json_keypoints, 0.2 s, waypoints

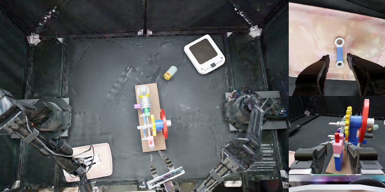R -188 -22 153, 91 35 -22, 35 -93 -5, 29. L -215 286 34, -2 1 -100, -31 95 2, 29. Camera -158 24 1053, 23 -1 -97, -4 -100 0
{"right": {"points": [-297.6, -64.9, 179.4, -197.1, 0.5, 154.5, -179.9, -45.3, 152.1]}, "left": {"points": [-212.9, 285.1, 153.8, -222.5, 309.5, 34.2, -207.3, 263.2, 33.5]}}

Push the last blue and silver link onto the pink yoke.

{"right": {"points": [-297.6, -64.9, 179.5, -197.2, 0.7, 154.6, -179.7, -45.6, 152.1]}, "left": {"points": [-210.5, 288.4, 142.6, -219.9, 314.2, 23.1, -204.3, 266.4, 22.1]}}
